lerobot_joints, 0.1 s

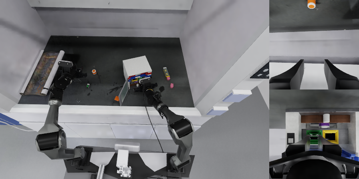R joints 29 108 -68 36 -11 -30, 489 -68 73, 85 31 -43, -34 94 1, 18. L joints 14 88 -76 -44 25 49, 469 337 225, 91 -10 -41, 10 99 0, 37. Camera -86 -37 940, 51 2 -86, 6 -100 1
{"right_j1.pos": 28.8, "right_j2.pos": 108.4, "right_j3.pos": -67.8, "right_j4.pos": 35.6, "right_j5.pos": -11.4, "right_j6.pos": -30.4, "right_grip.pos": 20, "left_j1.pos": 13.7, "left_j2.pos": 87.6, "left_j3.pos": -75.6, "left_j4.pos": -43.8, "left_j5.pos": 25.5, "left_j6.pos": 48.6, "left_grip.pos": 44}

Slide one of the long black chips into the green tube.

{"right_j1.pos": 28.7, "right_j2.pos": 109.3, "right_j3.pos": -69.6, "right_j4.pos": 37.7, "right_j5.pos": -10.9, "right_j6.pos": -32.5, "right_grip.pos": 0, "left_j1.pos": 13.7, "left_j2.pos": 87.6, "left_j3.pos": -75.6, "left_j4.pos": -43.8, "left_j5.pos": 25.5, "left_j6.pos": 48.6, "left_grip.pos": 44}
